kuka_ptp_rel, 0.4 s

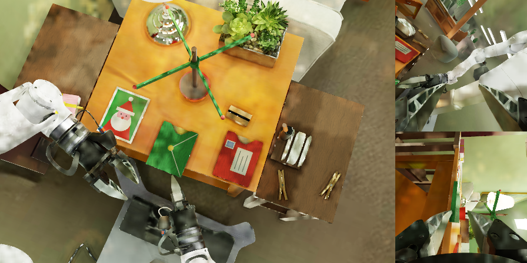R joints -80 -70 1 -53 -42 21 -55, 329 56 24, 78 63 -8, 6 5 100, 43. L joints 34 -16 -1 -92 -69 23 -80, 244 136 288, -31 -91 -29, -62 -3 78, 71. Camera 224 -60 1336, 20 9 -98, 39 -92 0

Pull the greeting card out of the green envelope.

R: PTP_REL {A1 1.18, A2 -3.79, A3 0.35, A4 5.61, A5 0.38, A6 -2.30, A7 -0.47}
R: GRIP(39.7)
L: PTP_REL {A1 0.00, A2 0.01, A3 0.03, A4 0.00, A5 -0.01, A6 0.00, A7 -0.05}
L: GRIP(70.3)
